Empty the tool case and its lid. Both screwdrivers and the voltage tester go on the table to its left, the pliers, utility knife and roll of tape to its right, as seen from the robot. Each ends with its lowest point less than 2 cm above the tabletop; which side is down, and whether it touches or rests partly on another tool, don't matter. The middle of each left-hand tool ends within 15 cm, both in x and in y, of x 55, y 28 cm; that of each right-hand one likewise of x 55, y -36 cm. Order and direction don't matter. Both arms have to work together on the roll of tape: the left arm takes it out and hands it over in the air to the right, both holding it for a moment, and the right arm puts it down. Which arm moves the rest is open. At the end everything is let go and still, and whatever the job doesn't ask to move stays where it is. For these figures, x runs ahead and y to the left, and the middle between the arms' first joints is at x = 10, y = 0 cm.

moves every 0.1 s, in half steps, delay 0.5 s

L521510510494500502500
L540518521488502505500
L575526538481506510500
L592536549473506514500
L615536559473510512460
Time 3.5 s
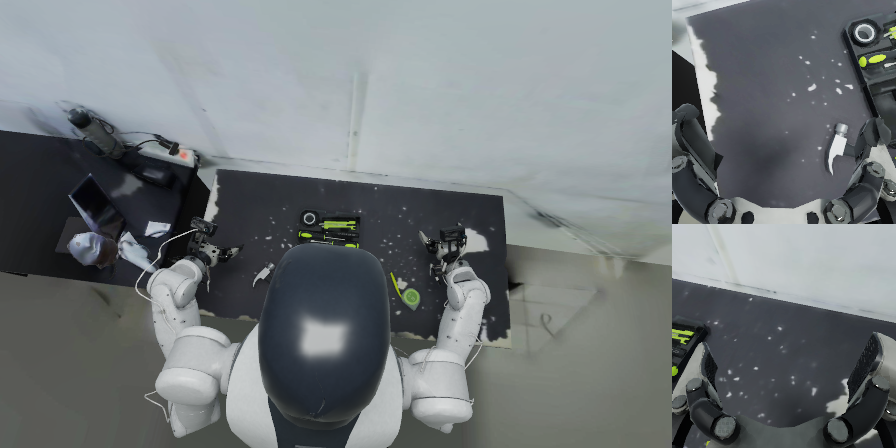C571 R582758337479526594598503521121e566752208 L413759331527557577593504464120e408742210

L619540565473510512460e489510643
L621542565471510514460e498500651
L613544562471510518470
L617542563471508514482
L613542564471508516493e486422684
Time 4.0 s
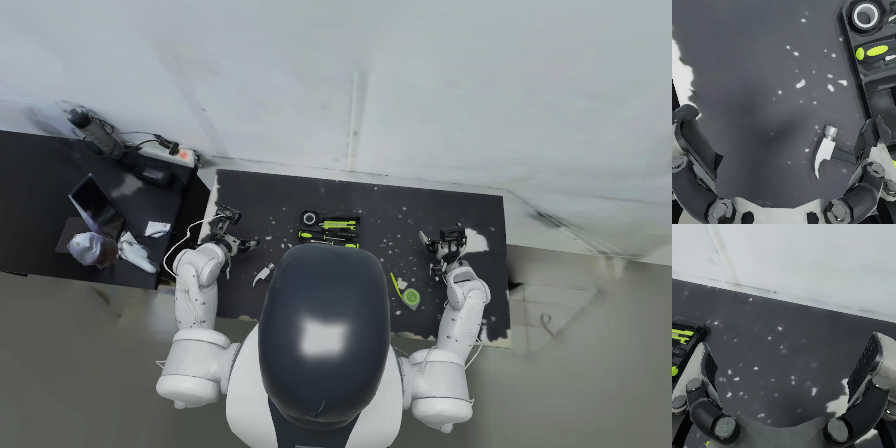C571 R582758337479526594598503521121e566752208 L427768338522573565593505463114e407746226

L593548567472508522500e539422664
L595550565471506520500
L578566548475506516500
L557584532477506514500
L521578512485500509500
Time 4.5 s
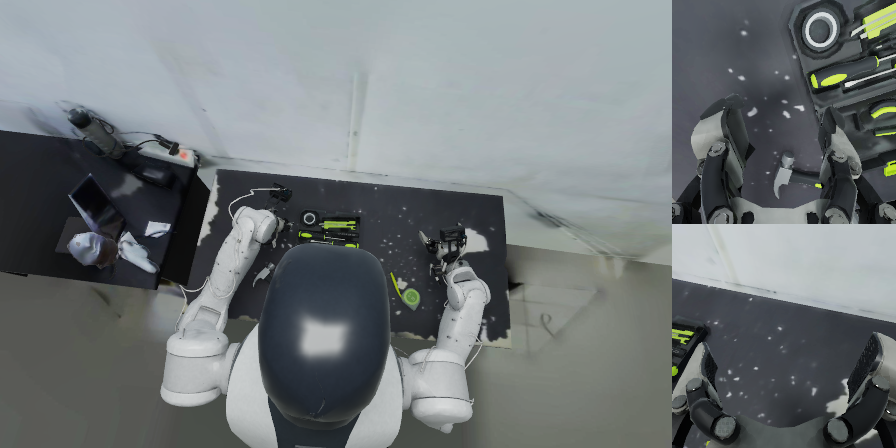C571 R582758337479526594598503521121e566752208 L458781352516590539590503456060e408742264

L506556504492498505500e527482516
L498530500e505490510
L496506502
hold
hold
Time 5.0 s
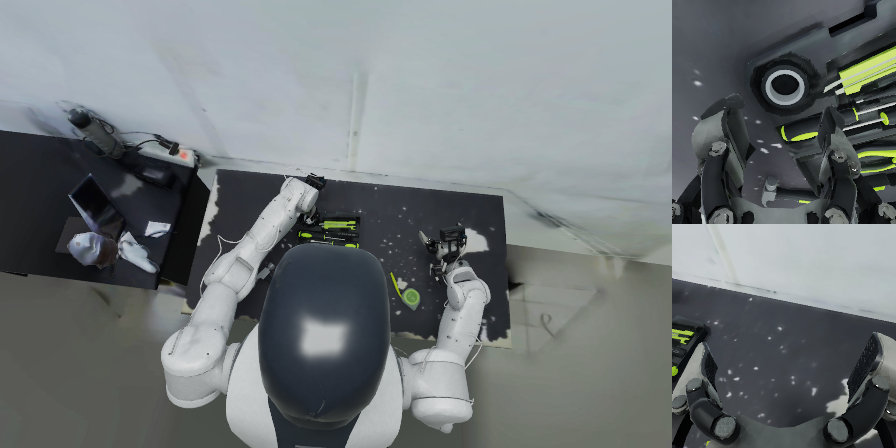C571 R582758337479526594598503521121e566752208 L477799363505598518586505450060e428729291

hold
hold
L500504500
L500510500
L498512500
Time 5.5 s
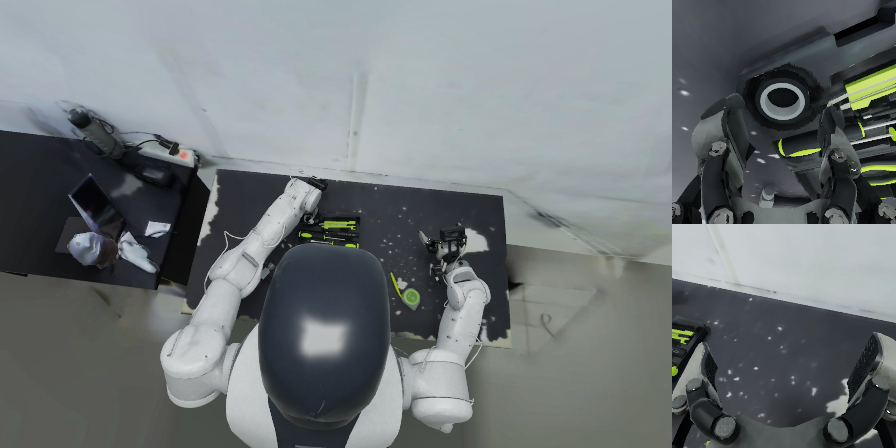C571 R582758337479526594598503521121e566752208 L477805364503599515587505450060e431727293

L498512500
L498512500502502500500
L500510500
L498514496e494494504
L498516496e496492506
L490512503
L494510502
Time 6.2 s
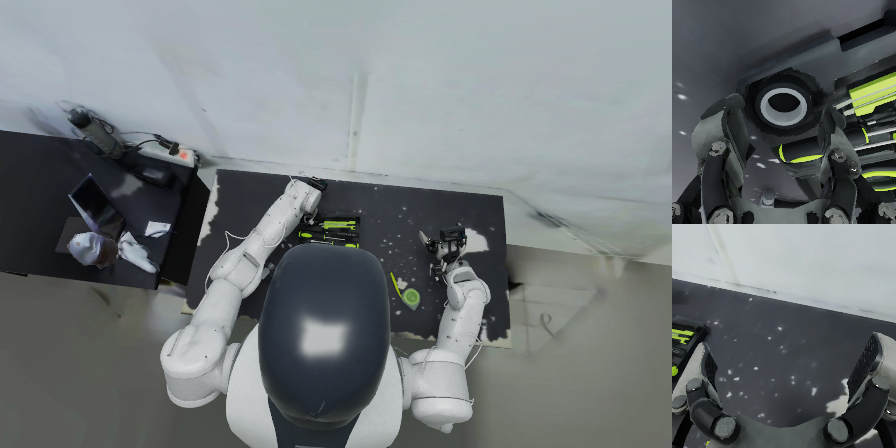C571 R582758337479526594598503521121e566752208 L477807364503599515587505451060e432727293

L498512500
L502512500
L500506500
L498504498
L498504498498500500480
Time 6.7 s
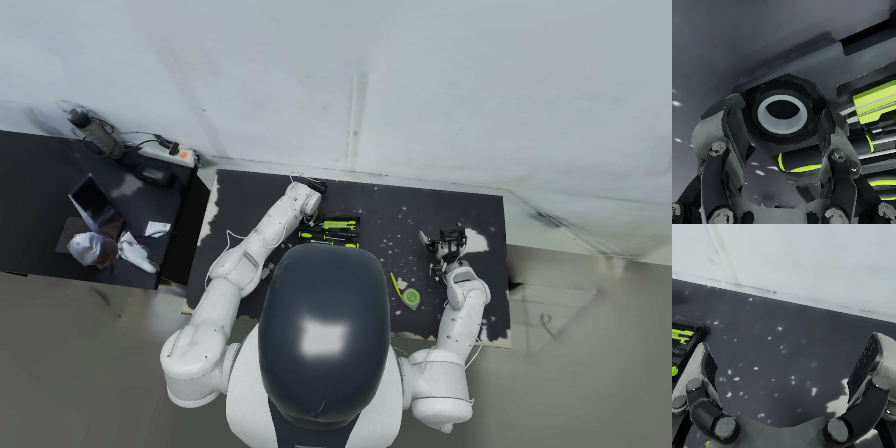C571 R582758337479526594598503521121e566752208 L477810364503599516586505450060e431726293

L498504498498500500480
L500502498500500500488
L500502498500500500488
L500502498500500500488
hold
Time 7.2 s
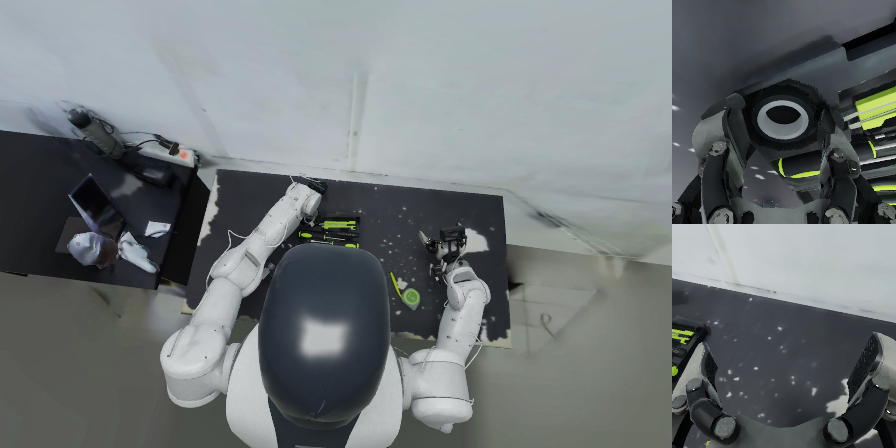C571 R582758337479526594598503521121e566752208 L477811364503599517586505450059e432726293

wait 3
R484502497 L500496500
R469504494 L500492500
R445506490502492502500 L500484502
R431508487506486506500 L500480504
R414512483511474509500 L500474504
R404516479513464511500 L498466506
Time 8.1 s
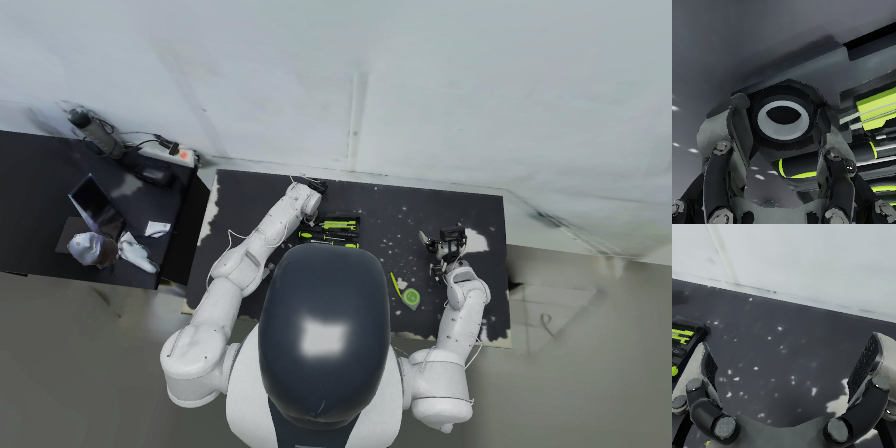C571 R582758337479526594598503521121e566752208 L477811364503599516586505450052e432726293

R404520477513460511460 L498456506498500494490
R402518477513460511460 L500448506495498488490
R402518479513462511467e553490508 L504432500487496467490e449484510
R402516481513462513486e562490519 L510418493478494446490e436484507
R400522480513458509495 L509414483476492444490
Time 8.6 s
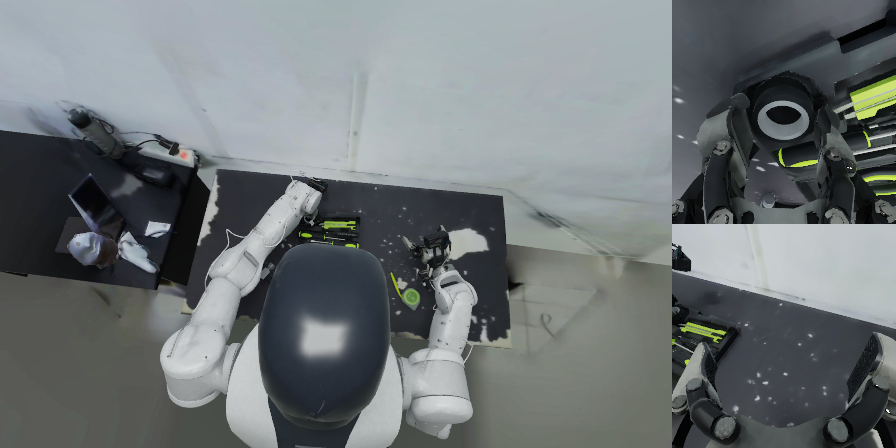C571 R565759333464518592593505535121e564751204 L477807364503599516586505450052e430725294

R400518482513458511500 L527416464475492442490
R401510490513460511500e535502562 L540432443473492438490
R399506494515462511500e538500575 L541444435473492438490e457530461
R402502500515460511500 L541452431471492440490e461532457
R402498508515458511500 L539456431472494444490
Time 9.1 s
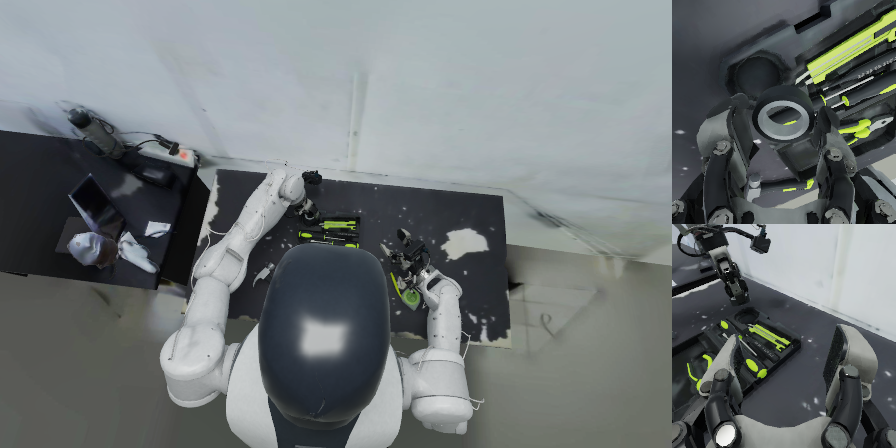C571 R541763327432501574574507567075e572750207 L481791361532595502584473454052e420724294

R419490518513470507500e505496596 L538462441473494442490
R431488521508480505500e508492578 L532466449473494442490
R451492514504490502500 L521478462481494461490e490518471
R463496513 L514488473488496481490e477504484
R481496508e505496514 L505498484
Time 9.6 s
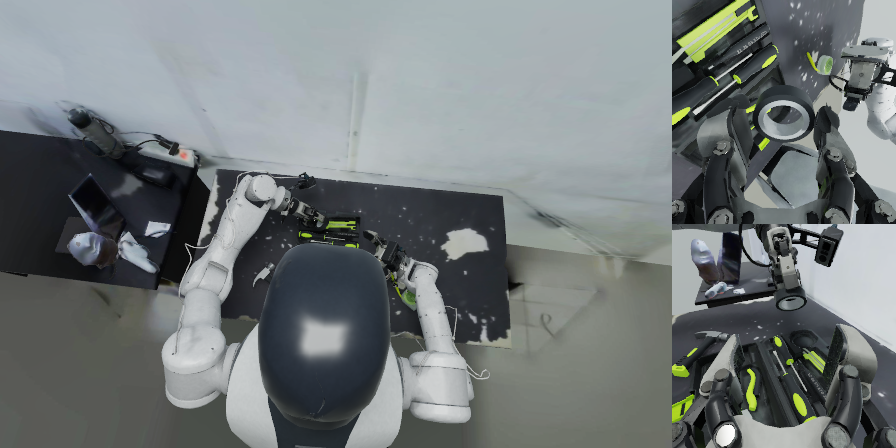C571 R520765323413485547547504588075e577751222 L492772347575564487559425471052e411730287

R494496502e513494509 L502502494
hold
hold
hold
hold
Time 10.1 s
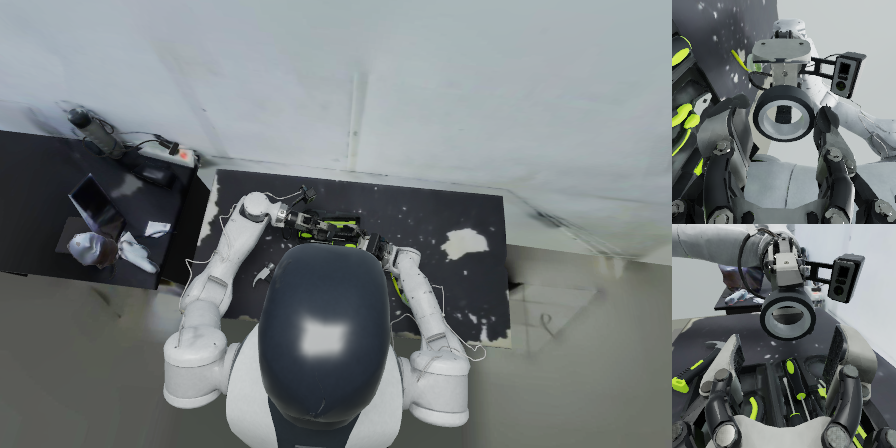C571 R505763328407479531532499595075e576751238 L500762336595526482524404489052e410737278

R492498503
R484496505
R476494506
R475492508e514490523
R478494506e524484526
R482500501
R490500501498498498460
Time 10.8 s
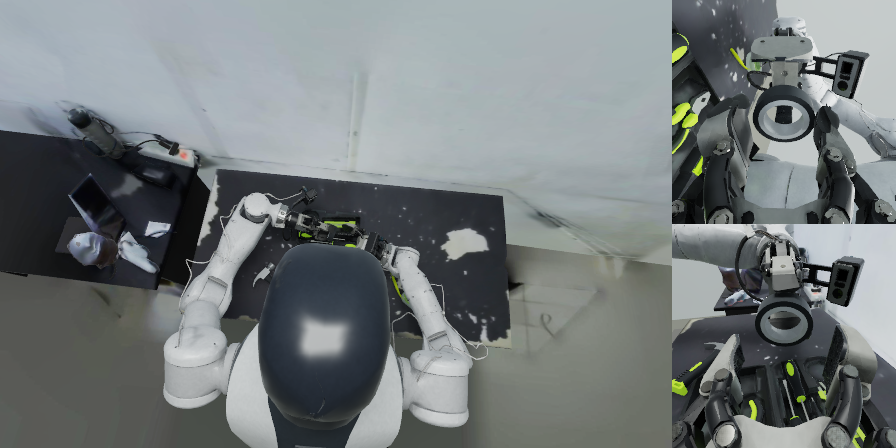C571 R503763328407479532532499595075e578750239 L500762335595525482524403490052e410737277

R498500500498498500460
R500498498500498502460
R500498500502500500460
R500498500500500500460
R500498500500500500460
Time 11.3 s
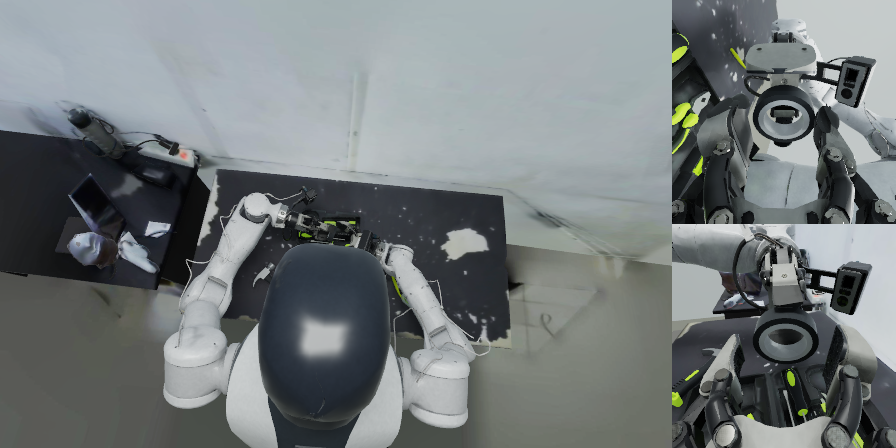C571 R498762330407479531532499595068e579749243 L500762335595525482524403490052e410737277

hold
hold
hold
hold
L500500500500500500520
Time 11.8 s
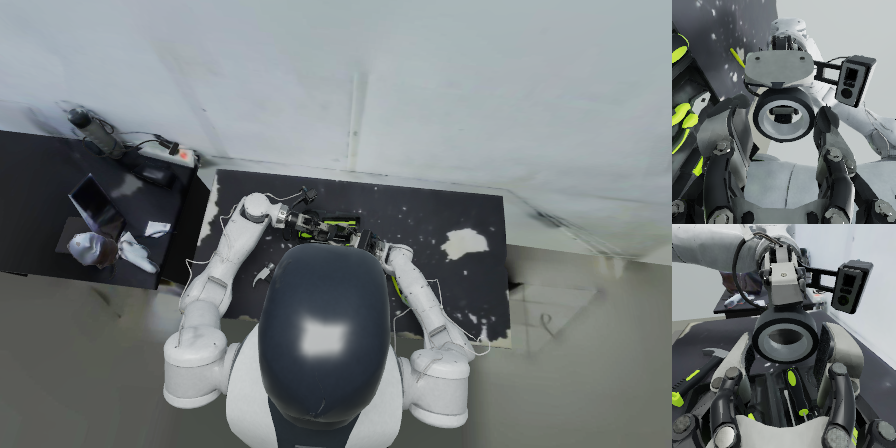C571 R498762330407479531532500595056e579749243 L500762335595525482524403489052e410737277

L500500500500500500520
L500500500500500500514
hold
hold
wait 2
R516504495 L492498503
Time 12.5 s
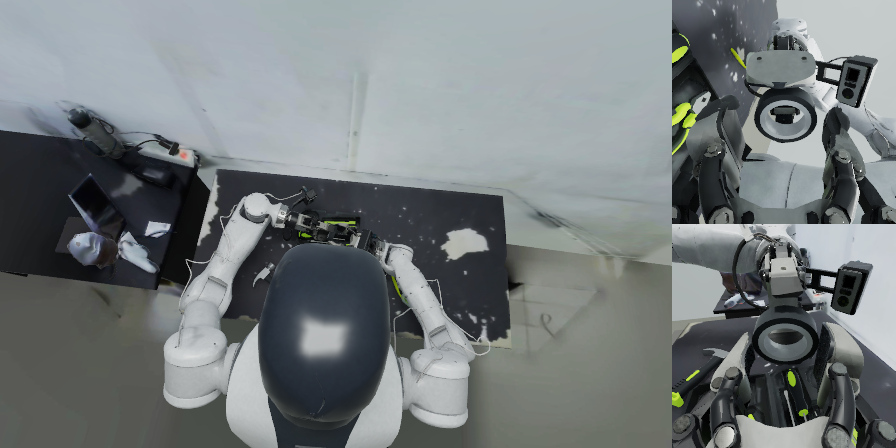C571 R498762330407479531532500595056e579749243 L500763335595526482524403489069e409737277

R531508488 L484496505
R555516482495502492490 L473494512
R570520477491502487490e570466477 L467490515504502500500e467474519
R592524475482508473490e595444463 L467502519517512507500e473458538
R600534472473510458490 L469522518529522518500
R604530472470510454490 L503532512538530521468
R606530476468510452490 L534540503544536523468
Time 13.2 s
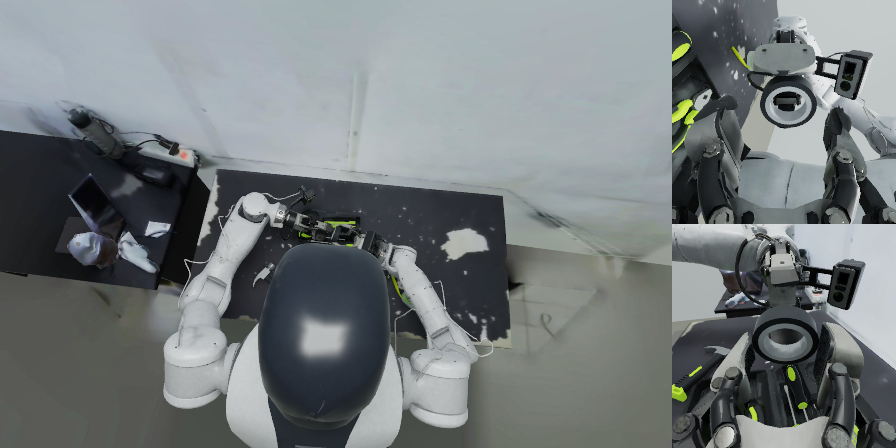C571 R501762329407479531532500595056e581748242 L499762335595526482524403490070e409737277

R607528478468512450490 L556538494546540523479e540460551
R609528478468512450490 L556538494546540523495e536458547
R607528478468510452490 L550542492548542524500
R609528480468512452490 L551540490548542522500
R609524482468512452490 L554540492546540523500
